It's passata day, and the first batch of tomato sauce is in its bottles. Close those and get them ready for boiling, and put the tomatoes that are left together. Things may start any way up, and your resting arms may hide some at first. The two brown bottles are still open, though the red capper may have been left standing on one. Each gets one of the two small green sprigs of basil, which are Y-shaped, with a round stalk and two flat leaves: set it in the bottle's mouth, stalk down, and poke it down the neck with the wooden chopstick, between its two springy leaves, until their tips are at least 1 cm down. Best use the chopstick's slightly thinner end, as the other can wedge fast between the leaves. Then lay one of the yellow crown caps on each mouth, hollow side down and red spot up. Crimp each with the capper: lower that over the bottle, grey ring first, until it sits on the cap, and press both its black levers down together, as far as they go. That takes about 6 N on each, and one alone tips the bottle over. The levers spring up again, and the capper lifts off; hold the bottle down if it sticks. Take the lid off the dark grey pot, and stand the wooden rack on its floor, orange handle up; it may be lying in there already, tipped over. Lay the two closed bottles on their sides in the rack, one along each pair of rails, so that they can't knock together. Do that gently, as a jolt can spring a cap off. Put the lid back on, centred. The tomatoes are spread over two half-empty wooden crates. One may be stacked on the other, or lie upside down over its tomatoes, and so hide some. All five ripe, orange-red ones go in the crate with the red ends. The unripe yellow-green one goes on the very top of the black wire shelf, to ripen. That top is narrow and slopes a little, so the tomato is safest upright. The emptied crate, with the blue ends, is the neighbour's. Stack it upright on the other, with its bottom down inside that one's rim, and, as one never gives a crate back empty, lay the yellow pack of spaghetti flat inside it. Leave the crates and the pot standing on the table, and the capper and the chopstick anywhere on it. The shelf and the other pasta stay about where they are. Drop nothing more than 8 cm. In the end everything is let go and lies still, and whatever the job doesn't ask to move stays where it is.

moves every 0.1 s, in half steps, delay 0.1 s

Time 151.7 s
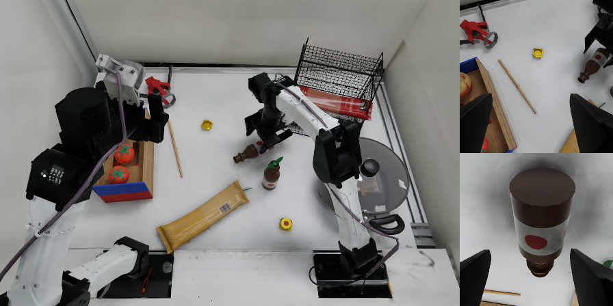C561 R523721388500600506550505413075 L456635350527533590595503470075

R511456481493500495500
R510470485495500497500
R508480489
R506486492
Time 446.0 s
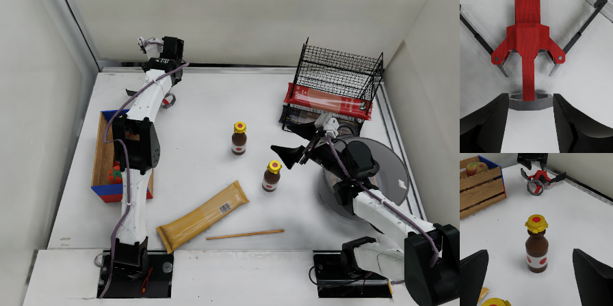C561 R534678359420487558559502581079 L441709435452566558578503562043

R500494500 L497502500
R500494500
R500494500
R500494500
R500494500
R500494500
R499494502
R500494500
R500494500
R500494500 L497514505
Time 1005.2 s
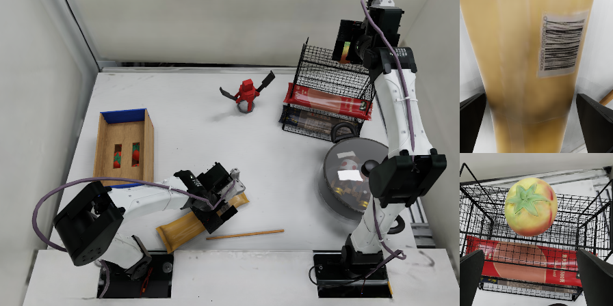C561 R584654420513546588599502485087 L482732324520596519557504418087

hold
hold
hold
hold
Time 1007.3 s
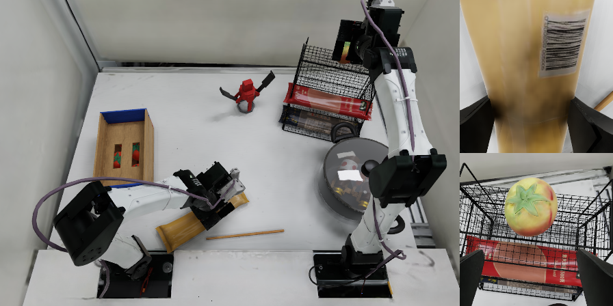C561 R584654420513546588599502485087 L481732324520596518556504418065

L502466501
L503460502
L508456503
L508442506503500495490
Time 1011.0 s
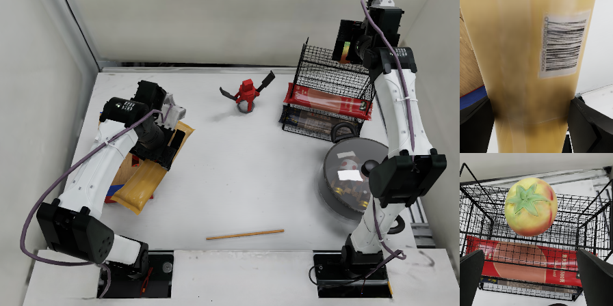C561 R584654420513546588599502485087 L450687348506596525591505458065

L446478535504476498490
L452482534505478496490
L445482544508474499490
L444482551511474498490
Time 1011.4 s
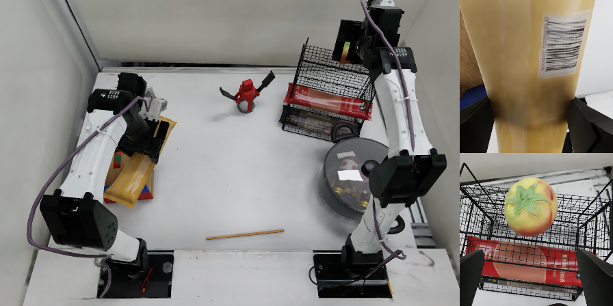C561 R584654420513546588599502485087 L441688352503598522596503471065

L452478552514476498490
L444480559516474499490
L445482561517472500490
L451480556514474500490
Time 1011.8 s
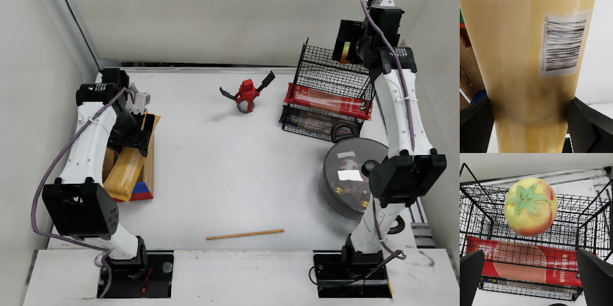C561 R584654420513546588599502485087 L432690357500598521599503484065

L452478554516474501490
L458476549516476501490
L465472544516478501490
L467472540515480503490
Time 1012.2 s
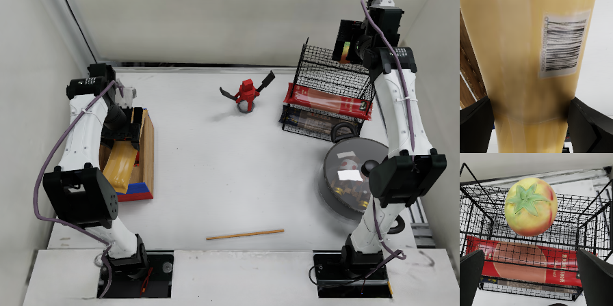C561 R584654420513546588599502485087 L424693363498598521600503496065

L472470537515482503490
L479470529515486503490
L482468526515488503490
L483466525515488503490
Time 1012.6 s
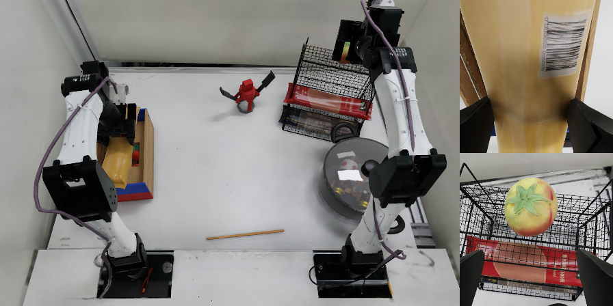C561 R584654420513546588599502485087 L421694366497598521600503502065

L482466526514488505490
L481468528514488505490
L481468528514488505490
L484468523514488505490
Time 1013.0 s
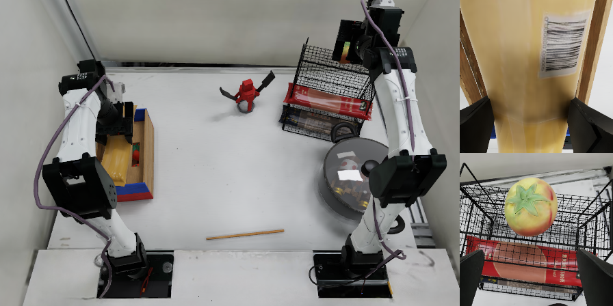C561 R584654420513546588599502485087 L419694368496598521600503505065

L488466521514490505490
L493464517514492505490
L493464517514494505490
L494464515514494505490
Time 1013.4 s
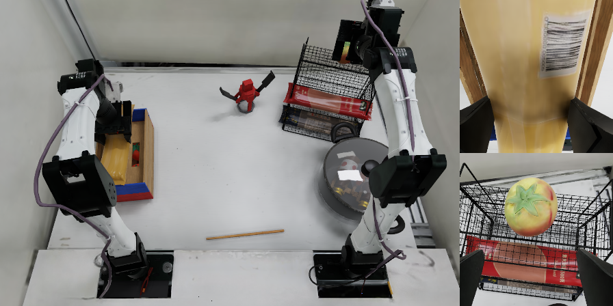C561 R584654420513546588599502485087 L418694368496598521600503507065

L494464515514494505490
L494464515514494505490
L494464515514494505490
L494464515514494505490
L495468514512496504490
L497476508509498501490
L499484502
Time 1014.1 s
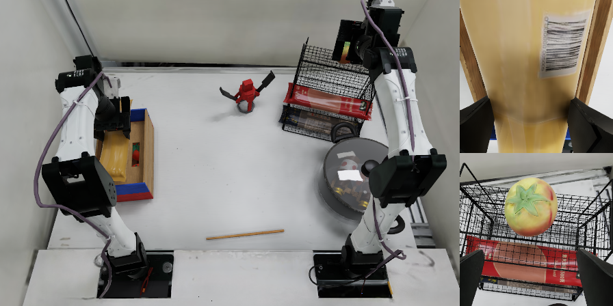C561 R584654420513546588599502485087 L417692370494597525600504509065

L501490498
L500490497
L500494497
L500500497
L500506497
L500512497
L499518494
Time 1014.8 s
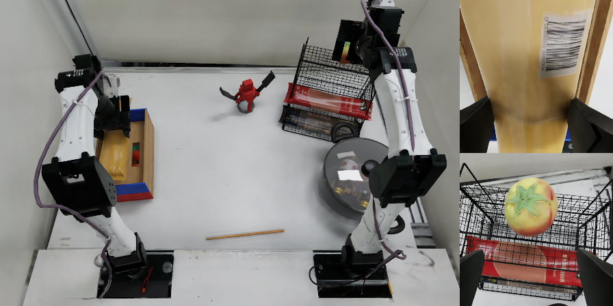C561 R584654420513546588599502485087 L417692371494596526599504509065

L500520493
L500514493
L500512493
L500510493
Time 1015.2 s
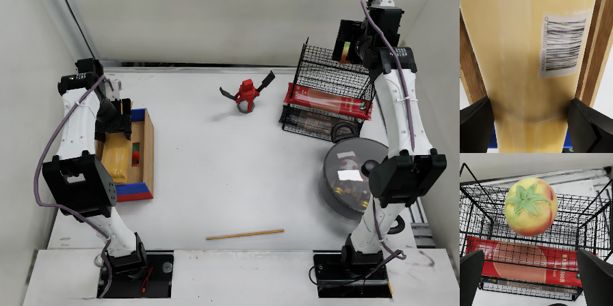C561 R584654420513546588599502485087 L417695371494597525599504509065

L500512493
L501510491506498502490
L500506493506498502490
L500506493506498502490
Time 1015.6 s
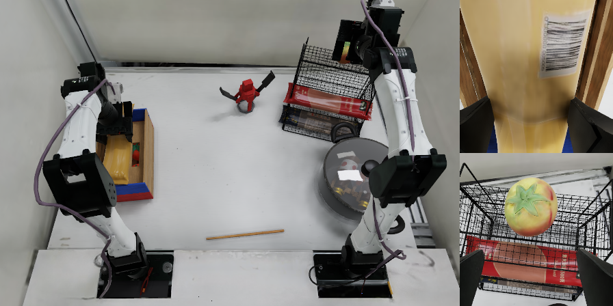C561 R584654420513546588599502485087 L417699371494597524599503510065

L500506493506500502490
L500508493506500502490
L501510491506500502490
L500508493506500502490
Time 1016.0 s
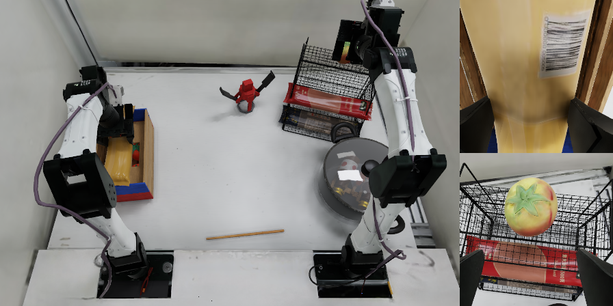C561 R584654420513546588599502485087 L417701371494597524599503510065

L500508493506500502490
L500508493506500502490
L500508493506500502490
L500508493506500502490
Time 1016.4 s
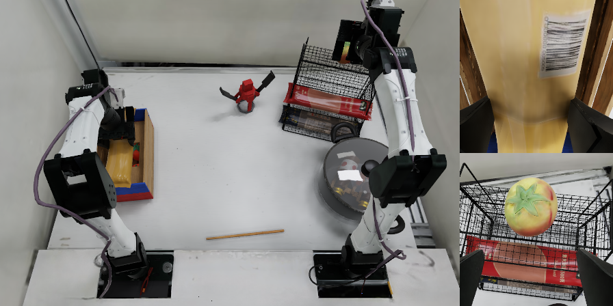C561 R584654420513546588599502485087 L417704371494597525599504510065

L499508494506500502490
L501508496506500502490
L499508494506500502490
L500510493
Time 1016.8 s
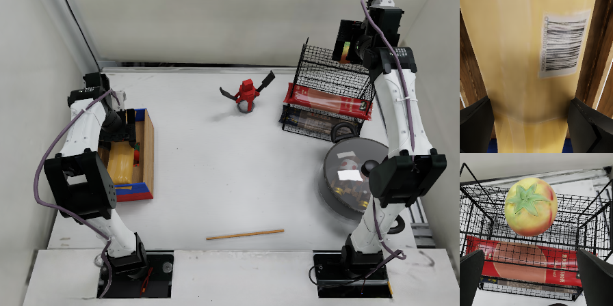C561 R584654420513546588599502485087 L417707371494597525599504510065

L500510493
L500510493
L501508496
L501506496
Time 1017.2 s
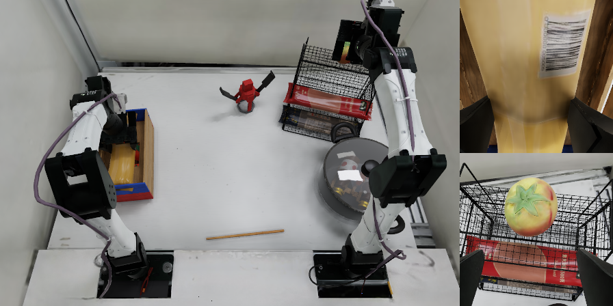C561 R584654420513546588599502485087 L417710371494597525599504510065

L499508494
L500510493
L500508493
L500508493
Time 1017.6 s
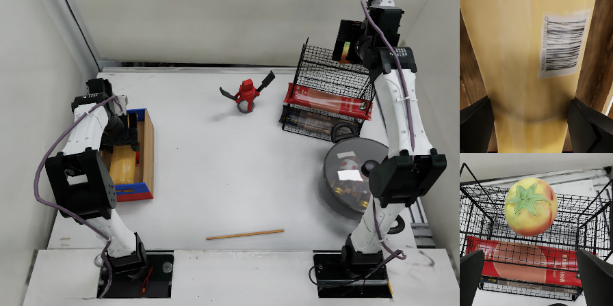C561 R584654420513546588599502485087 L417712371494596525599504510065

L500508493
L500508493
L500510493
L500510493
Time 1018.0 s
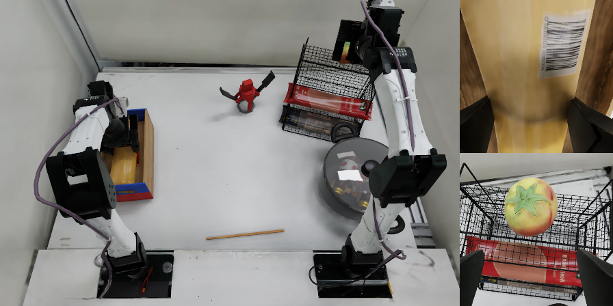C561 R584654420513546588599502485087 L417714371494596526599504510065

L501510496
L500512493
L500514493
L500514493
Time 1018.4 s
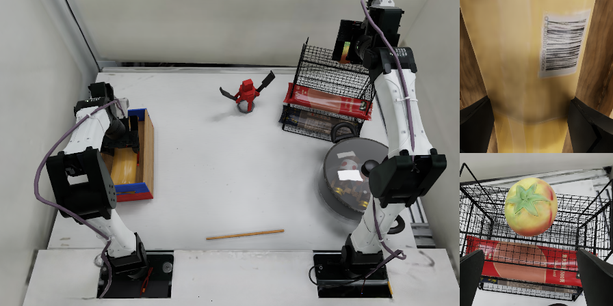C561 R584654420513546588599502485087 L417715371494596526599504510065

L500514493
L500518493
L500518493
L500518493
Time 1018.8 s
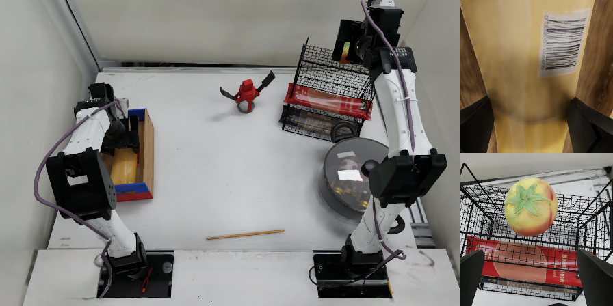C561 R584654420513546588599502485087 L417715371493596527599504510065

L500518493
L500518493
L500518493
L500500500500500500490
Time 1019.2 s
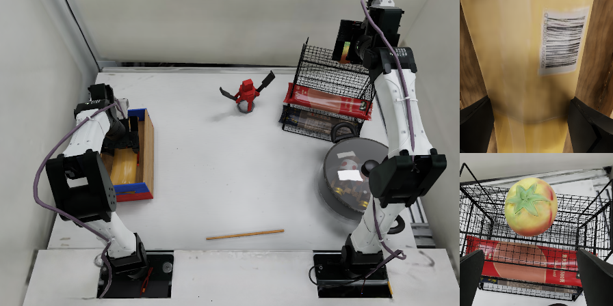C561 R584654420513546588599502485087 L417715371493595529599504510065

hold
hold
hold
L500500500500500500514
L500500500500500500512
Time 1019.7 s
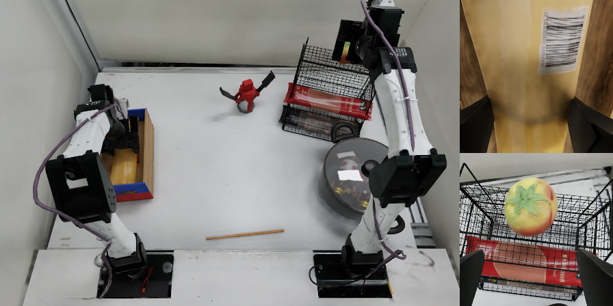C561 R584654420513546588599502485087 L417715371493595530599504510065

L500500500500500500512
L502502497
L503502492
L504502491
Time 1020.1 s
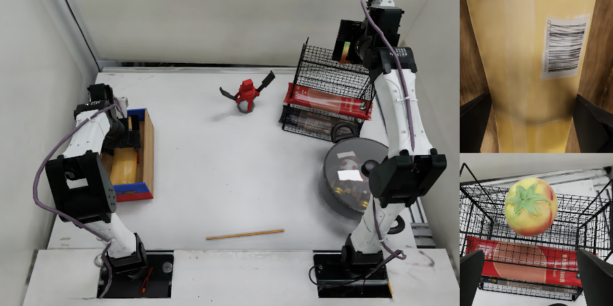C561 R584654420513546588599502485087 L416715372492595531599505511076

L504502491
L504492491
L504480491
L502456490
L504432491
L504410491
L508404486494502498500
L508404471494500498500
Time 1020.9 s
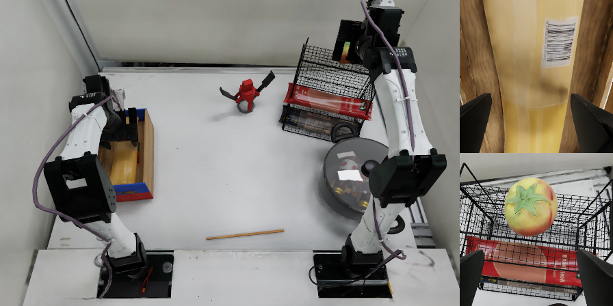C561 R584654420513546588599502485087 L416708374492594533599505511076

L508404461495500497500
L511406449501502498500
L511396442508502499500
L512390440516504499500
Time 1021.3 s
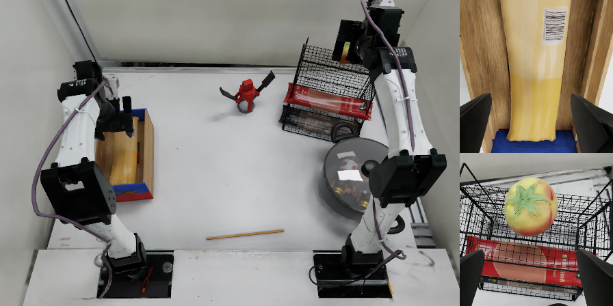C561 R584654420513546588599502485087 L416693373491593536599505511076

L513388443520504499500
L513412453516504499500
L515436461511506498500
L514466473502506497500
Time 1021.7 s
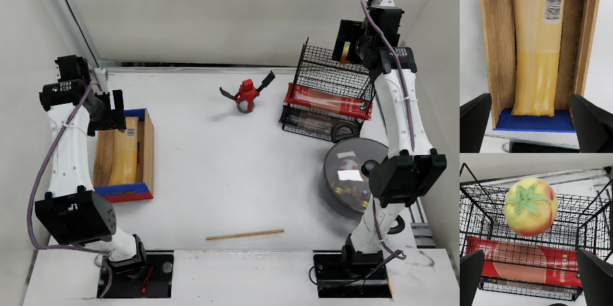C561 R584654420513546588599502485087 L416677366488588547599506513076

L512484479498506496500
L510490485498506496500
L509492487498506496500
L508490489498506496500
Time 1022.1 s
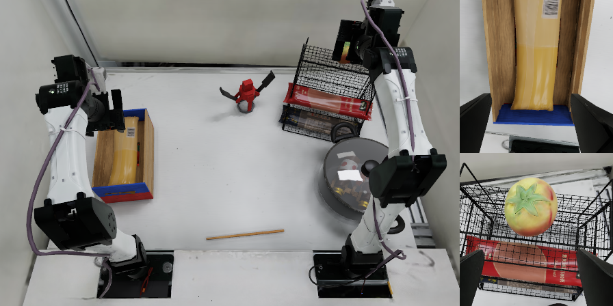C561 R584654420513546588599502485087 L417675365489587548599505513076

L508490489498506496500
L510490490500506497500
L510490490500508497500
L510492490498508499500
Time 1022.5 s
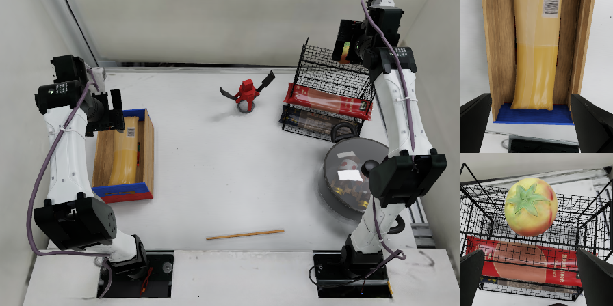C561 R584654420513546588599502485087 L416675365489587548599505513076

L510492490498508499500
L510492490500506497500
L510492490500506497500
L510492490500506497500
L510492490500506497500
L510492490500506497500
L510492490500506497500
L509492491
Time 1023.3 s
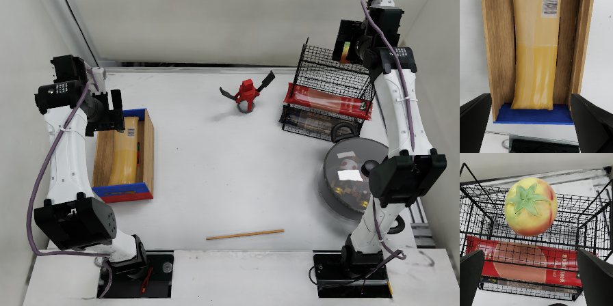C561 R584654420513546588599502485087 L417675365490587548599505512076

L506492492
L503492495
L501494498
L501494498
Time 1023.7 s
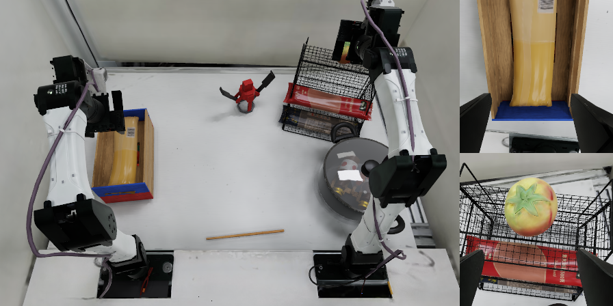C561 R584654420513546588599502485087 L417675364491588547599504511076

L500494500
L500494500
L500494500
L500496500
L500496500
L500496500
L500496500
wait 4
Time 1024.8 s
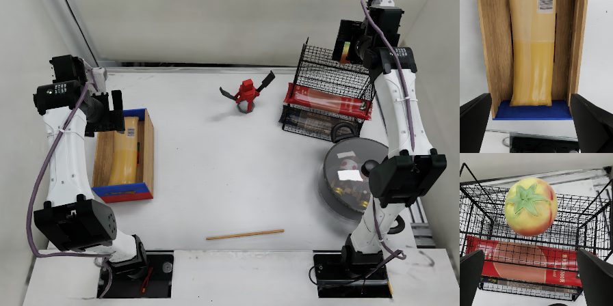C561 R584654420513546588599502485087 L418674364491588548599504510076

hold
hold
hold
hold
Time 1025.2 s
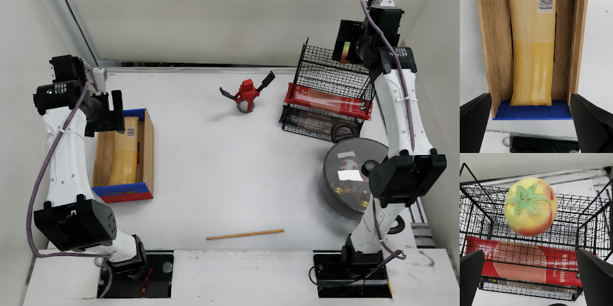C561 R584654420513546588599502485087 L418674363492588548599504510076

done
